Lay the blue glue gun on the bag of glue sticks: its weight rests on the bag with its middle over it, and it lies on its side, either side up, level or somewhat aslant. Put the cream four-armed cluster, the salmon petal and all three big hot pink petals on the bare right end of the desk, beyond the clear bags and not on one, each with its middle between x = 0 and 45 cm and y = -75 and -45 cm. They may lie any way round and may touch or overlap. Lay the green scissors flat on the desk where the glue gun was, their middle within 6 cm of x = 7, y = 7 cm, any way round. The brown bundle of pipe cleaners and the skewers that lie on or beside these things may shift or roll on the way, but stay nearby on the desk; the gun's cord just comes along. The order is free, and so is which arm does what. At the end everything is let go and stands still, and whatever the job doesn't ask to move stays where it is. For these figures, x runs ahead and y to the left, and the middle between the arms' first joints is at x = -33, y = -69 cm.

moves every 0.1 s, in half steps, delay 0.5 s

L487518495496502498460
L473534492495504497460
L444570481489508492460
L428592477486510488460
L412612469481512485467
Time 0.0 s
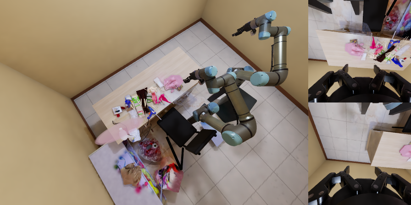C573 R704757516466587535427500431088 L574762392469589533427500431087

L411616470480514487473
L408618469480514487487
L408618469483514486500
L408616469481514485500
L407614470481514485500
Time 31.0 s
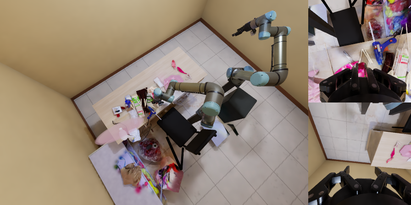C573 R704757516466587535427500431088 L509845359500600500410500456021

L540474526
L579460552
L599456565
L619464578
L621474579
L625490583
L624496583
L625504583
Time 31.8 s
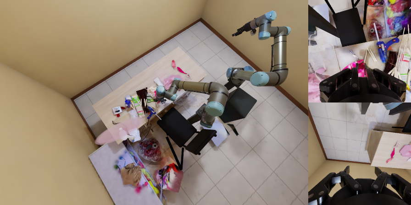C573 R704757516466587535427500431088 L520838367500600500410500456021

L624502583
L625502583
L625502581
L625504581
L625504581
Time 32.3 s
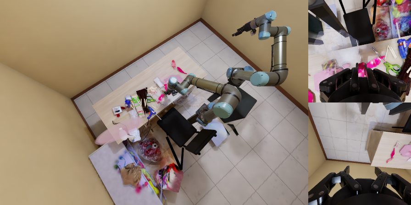C573 R704757516466587535427500431088 L548835386500600500410500456021

L625504581
L625504581
L625504581
L626502582
L625502581
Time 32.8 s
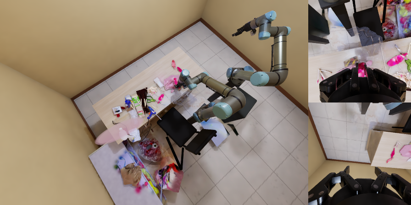C573 R704757516466587535427500431088 L577835405500600500410500456021

L624502583
L618522580
L615542578
L585580557
L559600538
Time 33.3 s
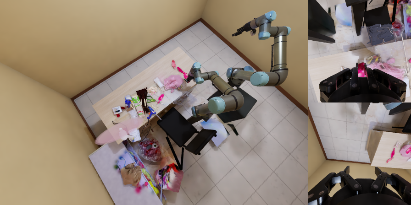C573 R704757516466587535427500431088 L606836424500600500410500456021

L528594515
L518572509
L505550503
L503544499
L501526498498500499519
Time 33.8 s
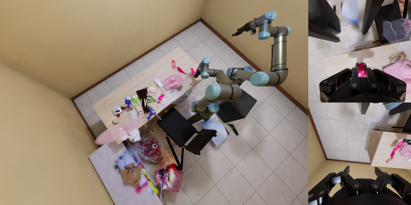C573 R704757516466587535427500431088 L628848439500600500410500456021

L501514498498500499519
L501504498498500499519
L499502497500500500511
hold
hold
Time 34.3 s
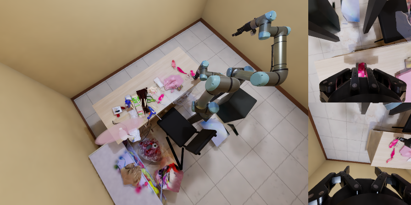C573 R704757516466587535427500431088 L630860441500600500410500456021

L497476496
L494448494
L475408487
L461388479
L435400465500508500516
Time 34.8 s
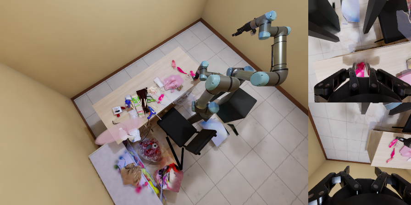C573 R704757516466587535427500431088 L630860441500600500410500456040

L421428457500518500516
L395468441500532500515
L385484436500538500500
L373500427500540500500
L373502427500538500500
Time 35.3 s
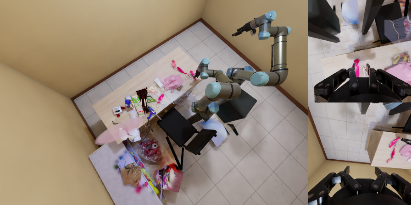C573 R704757516466587535427500431088 L624841437500600500410500457040

L372504426500536500500
L373504427500536500500
L372504429500534500500
L372504429500534500500
L372504429500534500500
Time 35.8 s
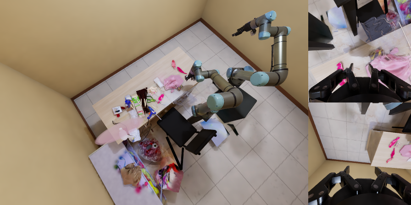C573 R704757516466587535427500431088 L597837422500600500401500484056

L372504429500536500500
L372504429500536500500
L372504429498536499500
L372504429498536499500
L372506429498536499500
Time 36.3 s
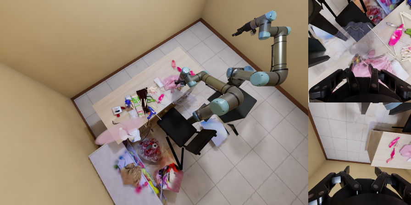C573 R704757516466587535427500431088 L568837405500600500401500512056

L383506435500532500500
L394506439500528500500
L427504458501520498500
L452502472501514498500
L481502490
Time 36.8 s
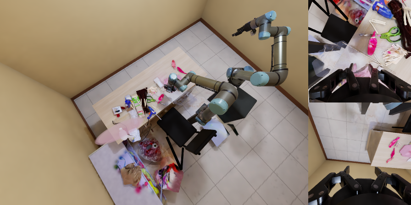C573 R704757516466587535427500431088 L538838389500600500408500540056

L491502495
hold
hold
hold
L495518493
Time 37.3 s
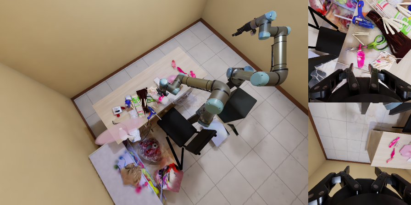C573 R704757516466587535427500431088 L522838380500600500416500554056

L489534483
L482560470
L480572465
L486578475
L494576486
L500562496
L500548496
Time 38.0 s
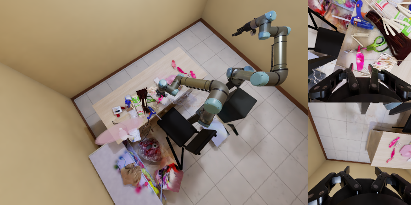C573 R704757516466587535427500431088 L520844378500600500416500554056

L501534498
L501532498
L503522499498500499460
L503512499498500499460
L501502498500500500460
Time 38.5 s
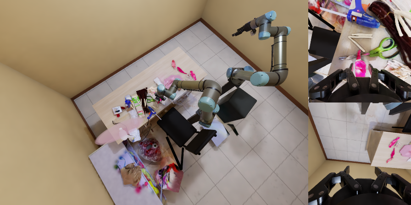C573 R704757516466587535427500431088 L518859374500600500416500554056

L501502498500500500463
L501500498500500500463
L503502499500500500463
hold
L501488498
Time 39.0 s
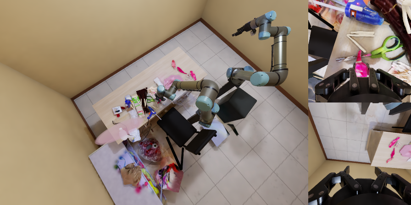C573 R704757516466587535427500431088 L518863374500600500416500554037

L501474498
L501446498
L500430500
L500430500
L500442500
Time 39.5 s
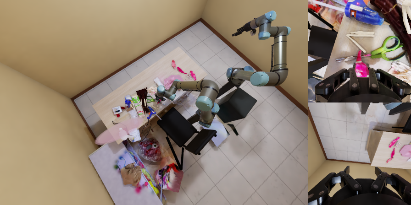C573 R704757516466587535427500431088 L518863374500600500416500554037

L500468500
L500484500
hold
hold
L514482517
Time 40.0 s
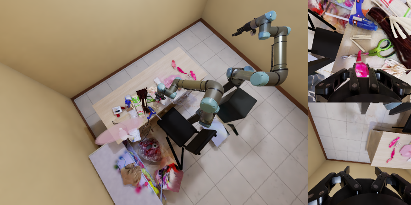C573 R704757516466587535427500431088 L518850374500600500416500554037

L528468533
L555448566
L574444583
L589448600
L592462604
L595482610
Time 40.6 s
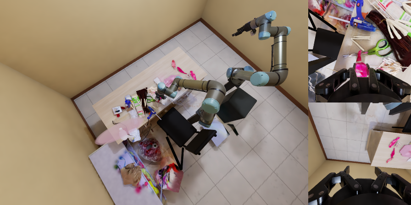C573 R704757516466587535427500431088 L520845377500600500416500554037

L597492611
L598500609
L597500611
L597502611
L597504611
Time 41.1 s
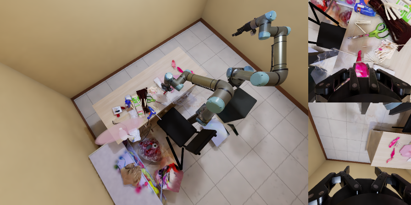C573 R704757516466587535427500431088 L539835399500600500416500554037

L595504610
L594502612
L596502613
L597504611
L597504611
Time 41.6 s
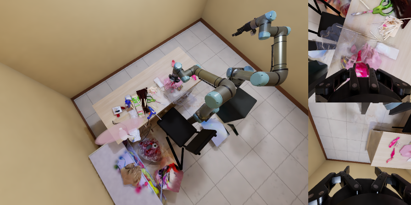C573 R704757516466587535427500431088 L561836424500600500416500554037

L595502610
L596504613
L596504613
L590532603
L583558595
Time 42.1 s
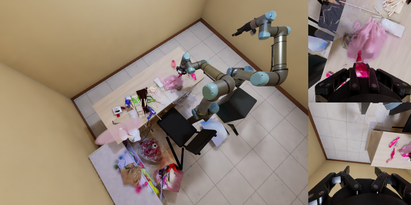C573 R704757516466587535427500431088 L583836450500600500416500554037

L558592565
L539606546
L517594518
L512572511
L505548503
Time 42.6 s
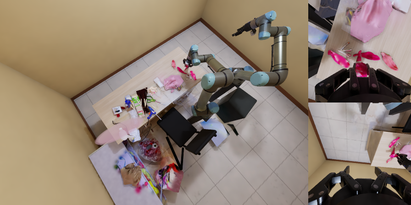C573 R704757516466587535427500431088 L604841475500600500416500554037

L504542502
L501526498497500501517
L501514498497500501517
L501504498500500500517
L500502500500500500512
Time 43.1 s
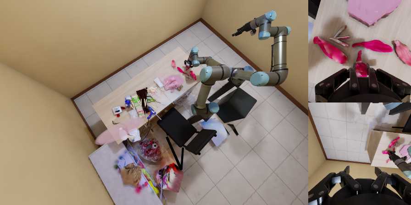C573 R704757516466587535427500431088 L609860481500600500416500554037

hold
hold
L497474496
L497448494
L487404482
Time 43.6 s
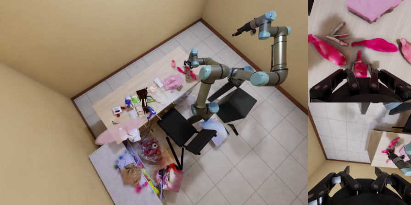C573 R704757516466587535427500431088 L609862481500600500416500554053

L479382471
L464390444504496500500
L455416428506492501500
L441458402511476501500
L436478395517466502500
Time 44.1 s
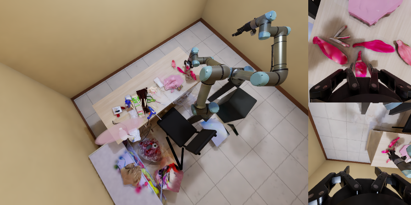C573 R704757516466587535427500431088 L608851479500600499416501554054

L427496383519462503500
L424498380517466502500
L421500376515468501500
L422502374515470501500
L422502374515470501500
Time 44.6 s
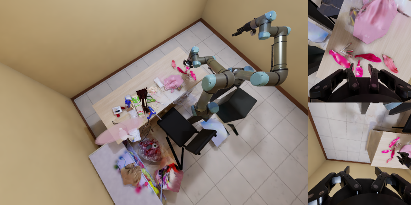C573 R704757516466587535427500431088 L596837460498600507408496540054

L423502372515470501500
L422502374515468501500
L422502374515470501500
L422502374515470501500
L425502373514470503500
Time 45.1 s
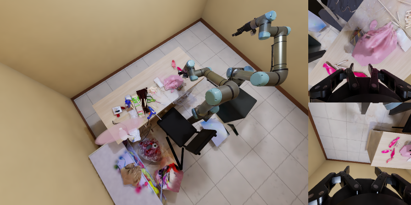C573 R704757516466587535427500431088 L580838434494598517402491518054

L425502373514468503500
L422502374515468501500
L422502374515470501500
L423504372515470501500
L425506373515470501500
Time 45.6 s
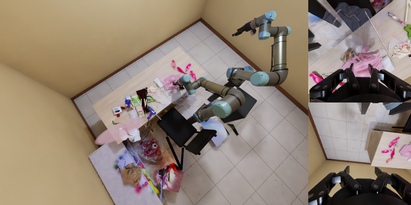C573 R704757516466587535427500431088 L562838405487595527401489492054

L423504372515470501500
L422504374515470501500
L422502374514470503500
L422504374515468501500
L422502374514470503500
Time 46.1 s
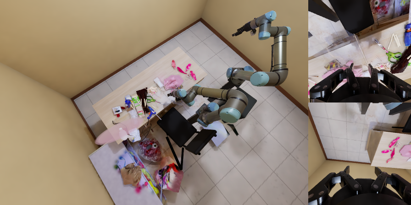C573 R704757516466587535427500431088 L544838376478591534406490466054

L422502374515470501500
L424502375514470503500
L434502394513474500500
L447502412511478501500
L468502446508486502500
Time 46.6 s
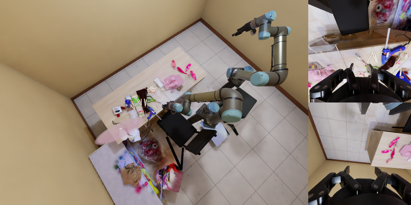C573 R704757516466587535427500431088 L526839347468587538418494444054

L479502464504492500500
L491500486
L497500494
hold
hold
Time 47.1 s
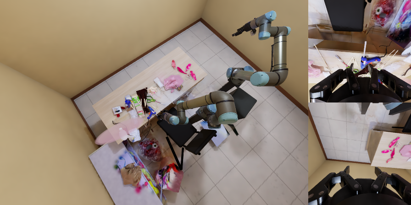C573 R704757516466587535427500431087 L512839324459582539430499428054

L494526506
L489550512
L479578523
L471586528500498500500
L471576528
L473558524
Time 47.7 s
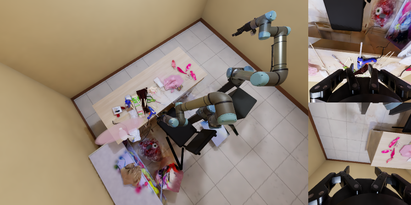C573 R704757516466587535427500431087 L511840323459582540431500428054

L479540518
L482536517
L491520509500500500460
L495508504500500500460
L498500499500500500460
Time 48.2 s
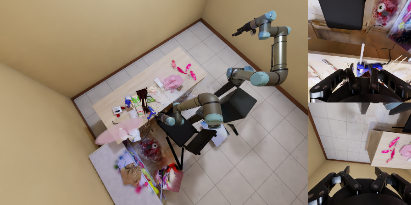C573 R704757516466587535427500431087 L505857328459582539431500427054

L498500499500500500464
L500500500500500500467
L500500500500500500467
L506486501500500500467
L512472504
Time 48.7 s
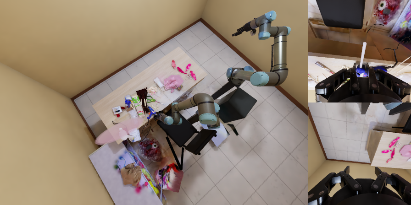C573 R704757516466587535427500431087 L503861331459582539431500428033

L519446503500492500490
L521430502500482500490
L517430498500472500490
L511440497499468502490
L503468495500478500490
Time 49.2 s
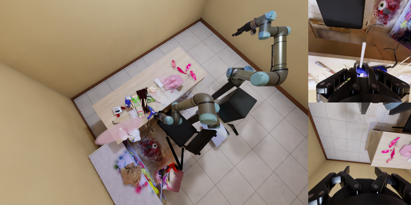C573 R704757516466587535427500431087 L504859331459582539431500428033

L501484498500490500490
hold
hold
hold
L483502489499490502490
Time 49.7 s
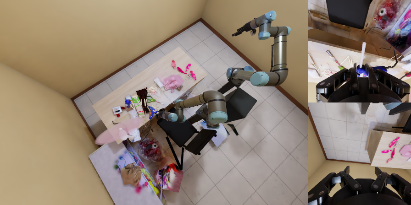C573 R704757516466587535427500431087 L507846331452582531446500416033

L465504477499480502490
L438506460500464500490
L422508451500456500490
L410510447502448501490
L407512450500448500490
L404512464500452500490
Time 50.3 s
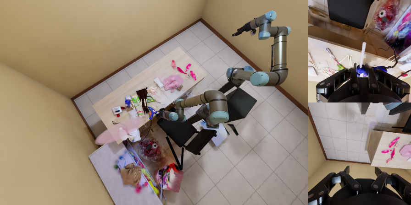C573 R704757516466587535427500431087 L505846329450582528451499413033

L403510477500456500490
L405510499500466500490
L406508511500470500490
L406508522500476500490
L407508525500474500490
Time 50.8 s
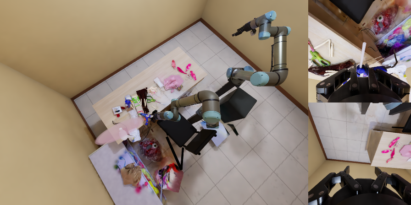C573 R704757516466587535427500431087 L483848317443582505490500400033

L414508524500478500490
L420508523500478500490
L441508516500484500490
L457510513500488500490
L478518507
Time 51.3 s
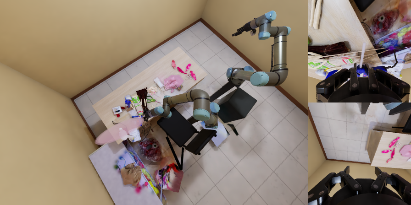C573 R704757516466587535427500431087 L461849321443582492513500401033

L486524504
L497518501500500500519
L497508501500500500519
L500500500500500500519
L500502500500500500512
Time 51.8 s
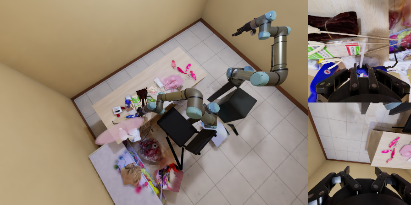C573 R704757516466587535427500431087 L450851324444582486523500403033

hold
hold
L514484503
L527466505
L551430516
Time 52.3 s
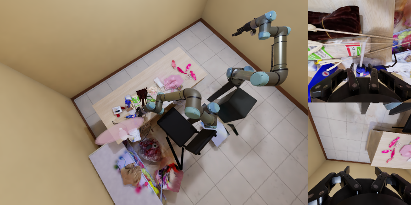C573 R704757516466587535427500431087 L449853324444582486523500403052

L564412525
L570418542500504496494
L563438552500506491494
L559466568499520477495
L558478579498532465500
L560492596498542458500
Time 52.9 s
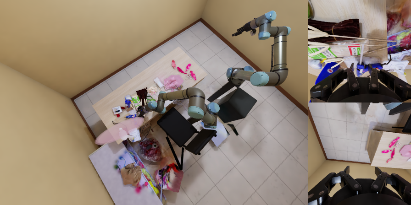C573 R704757516466587535427500431087 L457843326444582486523500403052

L560496607498540458500
L563500616498540458500
L563500616498540458500
L561500610499538461500
L559502605498536462500
